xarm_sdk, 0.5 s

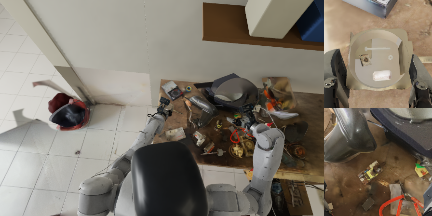R 458 -439 229, 76 33 -56, 39 -92 -1, 126. L 585 -35 35, 80 -33 -51, -37 -93 1, 76. Camera 27 9 1152, 44 0 -90, 3 -100 2
right.set_servo_cartesian([458.5, -439.5, 228.6, -179.1, -55.9, 22.4])
right.set_gripper_position(850)
left.set_servo_cartesian([585.1, -35.4, 35.4, 178.7, -59.4, -20.9])
left.set_gripper_position(511)

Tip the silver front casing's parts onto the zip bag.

left.set_servo_cartesian([572.4, -30.8, 68.6, 178.7, -60.1, -20.9])
left.set_gripper_position(390)
